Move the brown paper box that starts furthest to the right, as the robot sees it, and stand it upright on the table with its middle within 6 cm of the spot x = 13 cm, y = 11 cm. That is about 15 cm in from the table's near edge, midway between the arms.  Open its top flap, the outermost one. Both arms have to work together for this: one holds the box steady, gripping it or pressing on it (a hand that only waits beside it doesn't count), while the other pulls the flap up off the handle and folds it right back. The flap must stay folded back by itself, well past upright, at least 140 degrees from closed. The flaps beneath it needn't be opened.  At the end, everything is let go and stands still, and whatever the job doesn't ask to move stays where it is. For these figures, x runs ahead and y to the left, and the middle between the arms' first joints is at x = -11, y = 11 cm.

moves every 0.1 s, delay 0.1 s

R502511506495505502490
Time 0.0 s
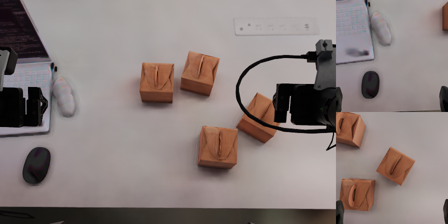C569 R562627308500587549600500500098 L425629304500589545600501498098

R503521511490510503490
R505534517487514504485
R505539520486515504490
R504533516489513503494
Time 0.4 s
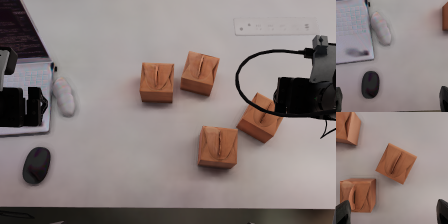C569 R563634312500592540600503492082 L425629304500589545600501498098

R505533516490513502489
R505534516490514502490
R504533515491512502495
R504536515490513502490
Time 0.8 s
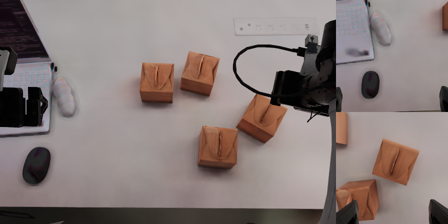C569 R565644316501595530598505480069 L425629304500589545600501498098

R504538515489513502490
R503534513490512501494
R502535511489511502490
R501531507490510501490
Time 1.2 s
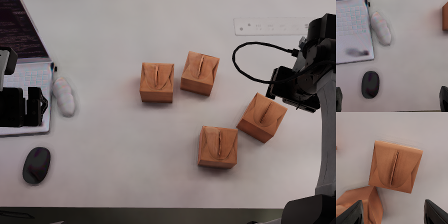C569 R566658322501598518594505467058 L425629304500589545600501498098

R501529505491510501494
R501525503492508501500
R500517501494506500500
R499515499494505500490
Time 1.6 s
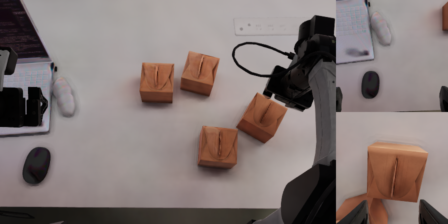C569 R567666325500599510591504458050 L425629304500589545600501498098

R499514497493505500490
R499515497492505500494
R499515496492505500500
R499512496492505500500
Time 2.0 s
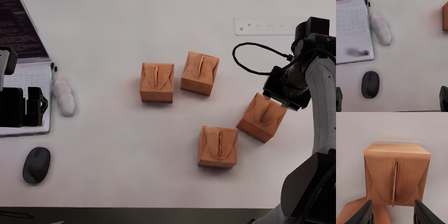C569 R567670325499600506588504453041 L425629304500589545600501498098

R499509496493505500500
R499509497493504500500
R499506498495503500500
R499502497496502500500
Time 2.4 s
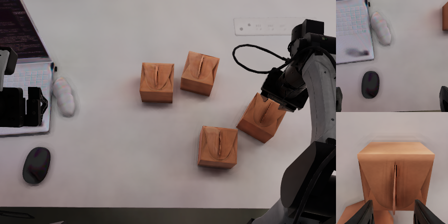C569 R567673325498600502586503449040 L425629304500589545600501498098

R499499497497501499500
R499498497
R499498497
R499498497
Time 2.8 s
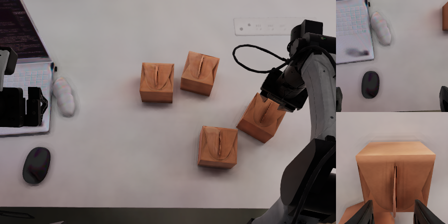C569 R567674325498600501585502447040 L425629304500589545600501498098

R499499497
R499500496
R499500497
R500500498
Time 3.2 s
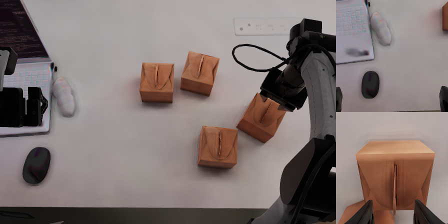C569 R567674325499600500585501447040 L425629304500589545600501498098

hold
hold
R501508499500500500495
R501516499500500501495
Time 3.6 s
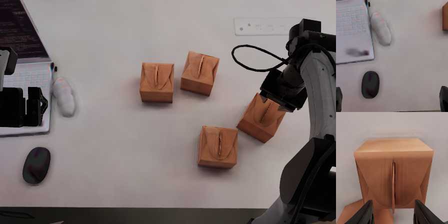C569 R567674325499600499585500448039 L425629304500589545600501498098

R501522499500500501492
R501525499500500501492
R501519501501500500492
R501514502502500500492
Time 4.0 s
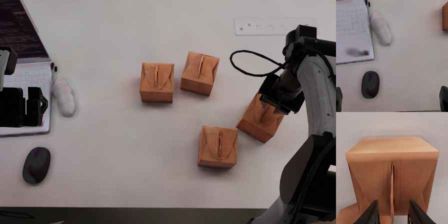C569 R567679323499600497585499448029 L425629304500589545600501498098

R502509502502500500492
R501507502502500500492
R501505501501500500492
R501504500501500500492
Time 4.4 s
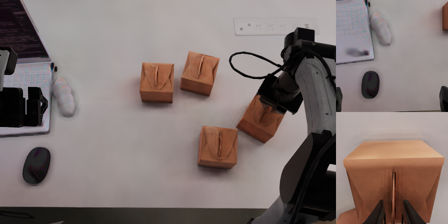C569 R567681324499600498585500448017 L425629304500589545600501498098

R501504499500500501493
R501504499500500501495
R501504499500500501495
R500503499500500501495
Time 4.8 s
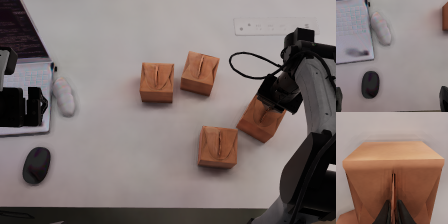C569 R567681324499600498585500448006 L425629304500589545600501498098

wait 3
R499495499500500501506
R499488499
R499481499
R500474500
R500476501
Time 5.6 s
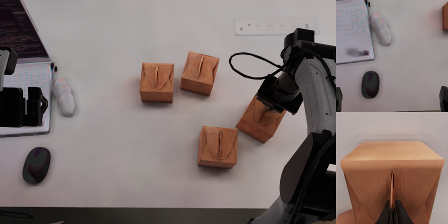C569 R567680324499600498585500448004 L425629304500589545600501498098

R500481500
R500488498
R500489498
R500489500
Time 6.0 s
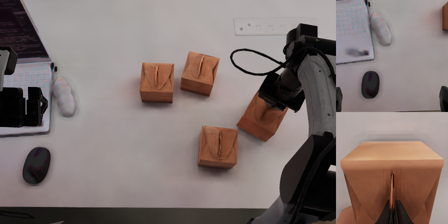C569 R567678324499600498585500448004 L425629304500589545600501498098

R500489501
R500490501
R500493501
R500496500
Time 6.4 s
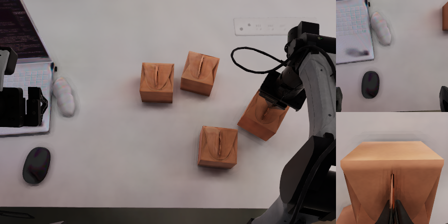C569 R567676324499600498585500448004 L425629304500589545600501498098

R500497500
R501498500
hold
hold
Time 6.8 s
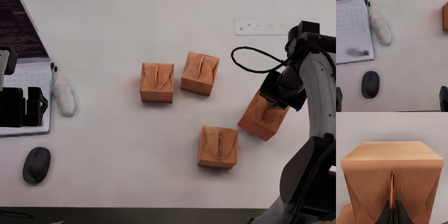C569 R567675324499600498585500448004 L425629304500589545600501498098

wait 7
R498484501502503499500
R497469502503506499500
R497471501503505499500
R492467498505506499500
R486468494505507500500
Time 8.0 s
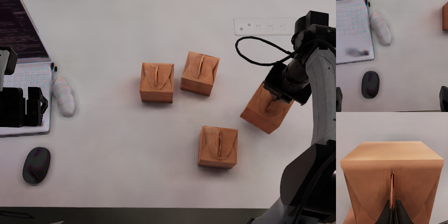C569 R567667326500600504583502445004 L425629304500589545600501498098

R482463496506507500500
R485471499505506500500
R479474498505506501500
R473477496504507502500
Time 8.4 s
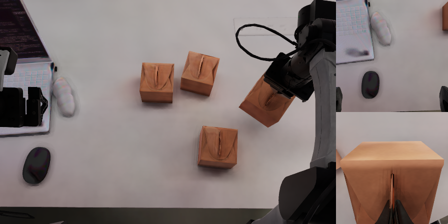C569 R564657326501599512581506442004 L425629304500589545600501498098

R466474497505507502500
R473478499504506502500
R471482497503507503500
R468487496501508504500
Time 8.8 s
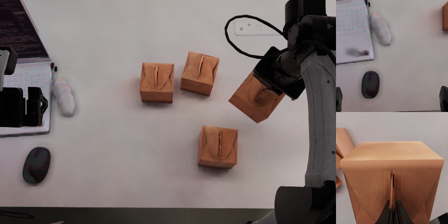C569 R555649325500599517579511439004 L425629304500589545600501498098

R459488495500508504500
R467490496500507503500
R467493495500508504500
R465497493498509504500
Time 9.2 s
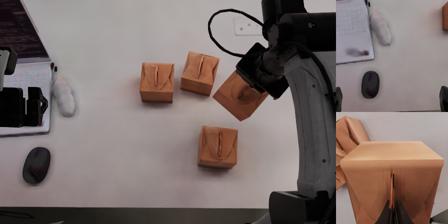C569 R545644324497598519576515437004 L425629304500589545600501498098

R457497492498509504500
R466497495499507503500
R467501494498508503500 L505504499503504499500
R466505493498509503500 L511508498506508497500
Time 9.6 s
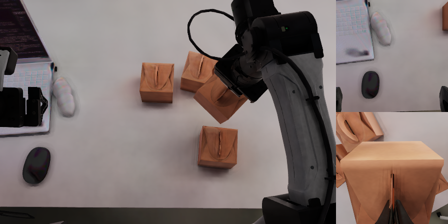C569 R532642321494598519572517433004 L425629304501589545600500498098

R459506492498509504500 L516511496509512496500
R467506494498508503500 L514504498509510497500
R468510494498509503500 L516504501511511497495
R466514493497510503500 L519508502512512496495
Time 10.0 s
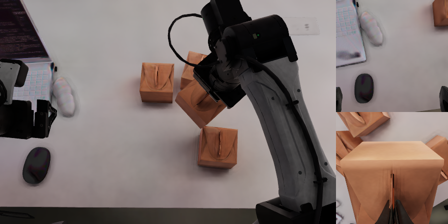C569 R522642318492598518569518430004 L429633302507588548600497491098

R458517491497509503500 L525516500512514495500
R467514494497507502500 L520508501511512496500
R469517495497508501500 L521505503512512496500
R468522494496509501500 L523506504513513496500
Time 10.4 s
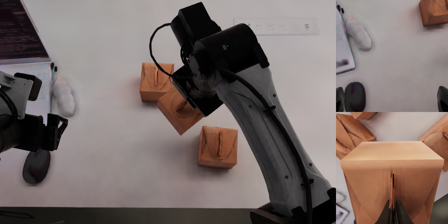C569 R511643314489598516564519425004 L434639300516583554598494480094

R461529492494509500500 L527513501513515496500
R468526494494507499500 L521507502511512497500
R471532496493509497500 L521505503513512496494
R472538495492509496500 L523507504513512496494
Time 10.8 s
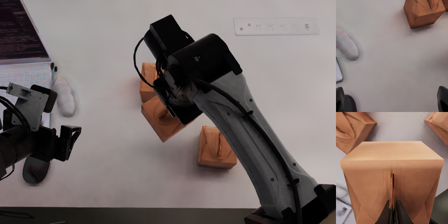C569 R501647310488598514559519422004 L441644299525577559595493469093

R468545492490509495500 L528513501513514495500
R475539494492507495500 L522506502511512496500
R480542496492506494500 L521504504513512496500
R483546495492505492500 L523505504514512495500
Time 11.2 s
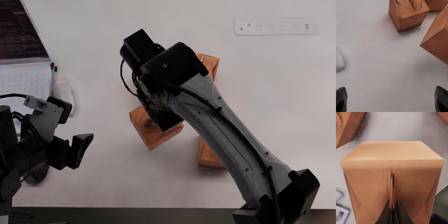C569 R493654307490599509555513418004 L447649298534571561591492459088

R482554493490503491500 L527511501514514495500
R485547494491502492500 L522505502512511496500
R490548496494502493500 L525505503514513495494
R494548497496502495500 L531509503516516494494
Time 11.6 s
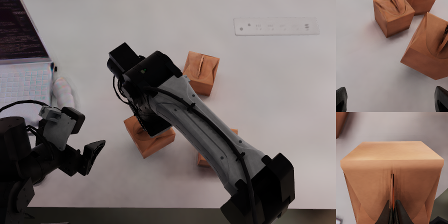C569 R489664306495600503554505416004 L453654297542565563586493450088

R496542497497502495500 L527510502514514494500
R496537499498501496500 L530509503516515494500
R495532500499501497500 L533507506519516493500
R497529499498501496500 L528504505517514494500
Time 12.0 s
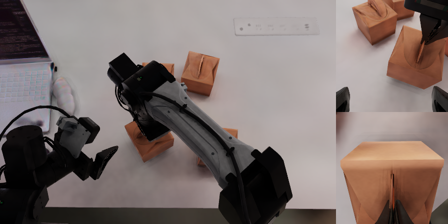C569 R488672305497600501553502415004 L460661296553558562579494438083

R498527498497501496500 L530505506517515493494
R499525498498500496500 L531502510519515492494
R500525496497500495500 L528503509517514493500
R501524495496500495500 L528502509517515492500
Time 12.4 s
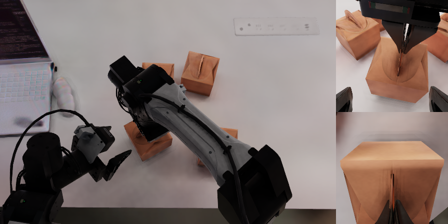C569 R487676306496600502553504415004 L470669296566546559567499426078

R500522496497500495500 L524494512520515492500
R501522495497500495500 L521491510519514492500
R501522495496500495500 L516491508515511495500
R502520494496500495500 L512492505511507497500
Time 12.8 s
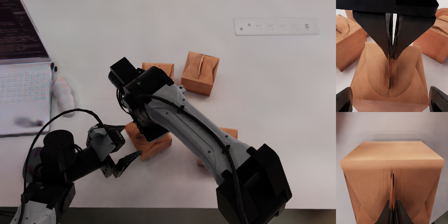C569 R487677306495600502553504415004 L476675299575539553558500419077

R501519495496500495500 L509496503507505499500
R501519494496500495500 L507501501504504501500
R502519494496500495540 L505504500502503501500
R502516495497500495540 L504505500501502501500
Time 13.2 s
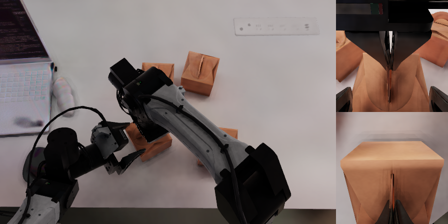C569 R487679306496600501553503415012 L478675300577537552555503416077

R502510497498500496540 L503505501500501502500
R501504499500501498540 L502506501
R502501500500501499535 L501504501
R502500501501500499516 L500502502
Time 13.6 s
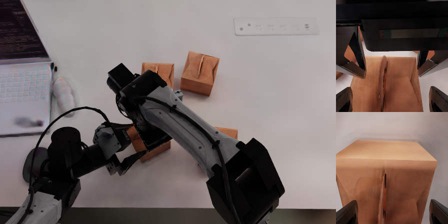C569 R487682305499600498553499415077 L479677300577539550554502416077

R502499501
R502499501
hold
hold
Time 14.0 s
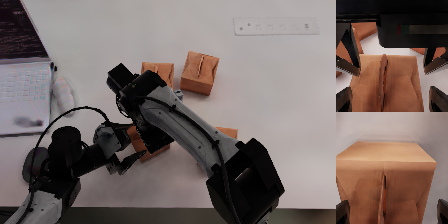C569 R487682305500600499553499415086 L479677300577539550554502416077

hold
hold
hold
hold
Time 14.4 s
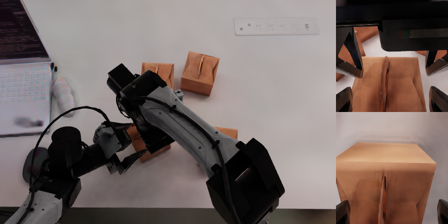C569 R487682305500600499553499415086 L479677301577538551554504416077

hold
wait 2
R500500504500503500500 L498502501499503501500
R499501509500506500500 L495503504499505501500
R499504509500506500500 L497504503498505501500
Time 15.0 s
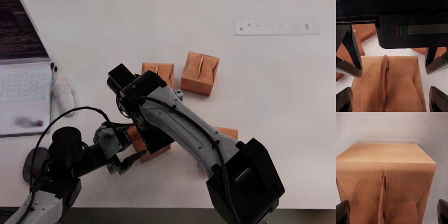C569 R487682305500600499552499415086 L479678300577539550553504415077

R499506508500505500500 L499501503498504501500
R499508506500504500500 L502502501498503501500
R499509506 L502504501497503501500
R500510505 L502505502496502501500
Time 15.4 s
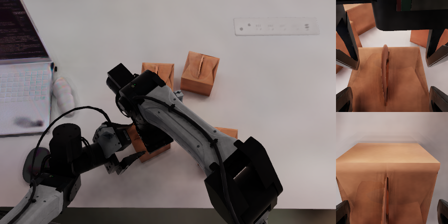C569 R487683305500600499551499414086 L478681301577542547551504414077

R501510504 L502502502497502500500
R501510504 L502503502497501501500
R501510504 L501506502497500502500
R501511504 L500509503496500502500
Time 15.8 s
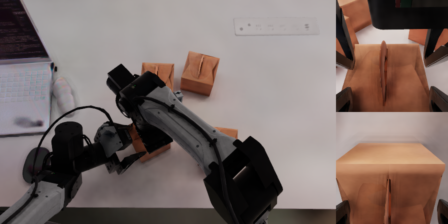C569 R486684306499600500550500414086 L478683301578543545549501413077

R502511503 L499511503496499503500
R501509504499502499494 L498510502496499503500
R501507503499502499494 L497510501495498503500
R501506504499502500488 L496510501495498503500
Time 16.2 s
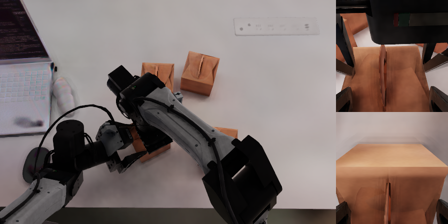C569 R486685306499600500550500414082 L479683301579542544548501412077

R502506502499502499488 L496510501495498504500
R503506501498502499488 L496510500495498504500
R503506501498502499488 L496510500495497504500
R503505500498502499494 L495510500495497503500
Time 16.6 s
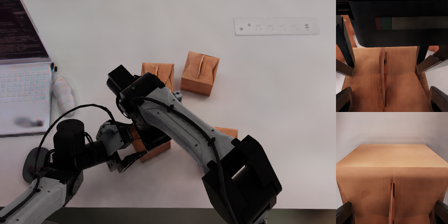C569 R486685307499600501550501413076 L479683302580543543547501412077

R503505500498502499494 L495509500496497503500
R502505500498502499494 L496509500496497503500
R502505500498501499504 L497509499496498502500
R502505500 L496509499496498502500
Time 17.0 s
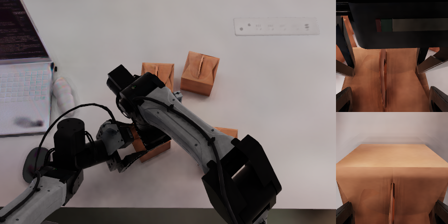C569 R486685307499600501550501413076 L479683302579543543547501412077

R503505500 L496509499496497502500
R503505500 L497509498496498502500
R502505500 L497509497496498502500
R502505500 L496509498496498502500
R502505500 L497509497496498502500
R502505500 L497509497497498502500
R503505500 L497509497497498502500
R503505500 L497509497497498502500
R502505500 L496509497497498502500
R502505499 L496509498497498502500
R502500500495501506500 L496509498497498502500
R501494500491501513500 L497509497497498502500
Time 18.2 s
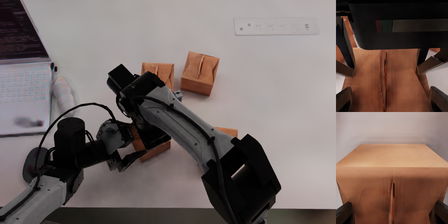C569 R486685307498600500550501413076 L480683302579543543547501412077

R501492500488501520500 L497509497497498502500
R502490500487500523500 L497509497497498502500
R504488500488500524500 L497509497497498502500
R505487501489500523500 L497509497497498502500
